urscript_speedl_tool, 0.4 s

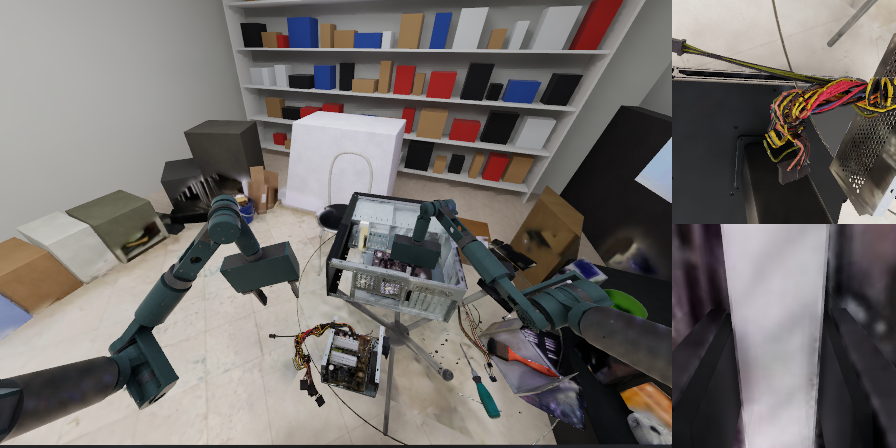R 272 657 564, 0 100 0, 94 0 -34, 19. L -142 508 360, 21 98 3, 97 -21 13, 79. Base. Camera 695, 0 61 80, 100 -1 0

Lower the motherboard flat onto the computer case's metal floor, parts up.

speedl(in_tool([-0.003, 0.000, 0.046, 0.00, -0.01, -0.01]), a=5) # right
rq_move(255) # right
speedl(in_tool([0.000, 0.000, 0.000, 0.00, 0.00, 0.00]), a=5) # left
rq_move(0) # left
set_base([0.000, 0.000, 0.000])
